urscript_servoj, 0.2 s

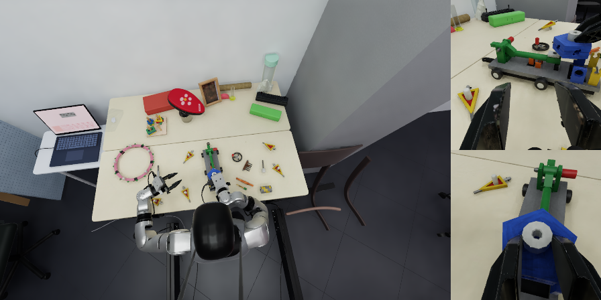R joints -31 -18 35 -40 77 55 -75, 269 6 108, 82 31 -47, 35 -94 0, 25. L joints -11 60 -4 13 -51 -7 -69, 276 187 121, 49 -86 -14, -87 -49 0, 37. Camera 45 -41 994, 38 -2 -93, -9 -100 -2
servoj([-0.5339, -0.3130, 0.6168, -0.7004, 1.3411, 0.9549, -1.3141]) # right
rq_move(178) # right
servoj([-0.1848, 1.0488, -0.0619, 0.2224, -0.8963, -0.1190, -1.2024]) # left
rq_move(139) # left

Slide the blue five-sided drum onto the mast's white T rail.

servoj([-0.5337, -0.2648, 0.6539, -0.6684, 1.3315, 0.9573, -1.3822]) # right
rq_move(255) # right
rq_move(137) # left
